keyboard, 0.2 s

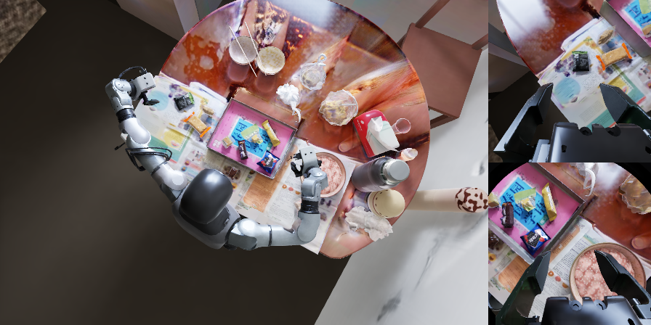R 217 1196 153, -17 86 49, 97 5 24, 68. L -341 1166 411, 49 84 22, 37 3 -93, 72. Camera 1320, 0 99 12, 100 0 0

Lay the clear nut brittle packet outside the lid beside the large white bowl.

R> d42 r14 s45 k1 e8 x1
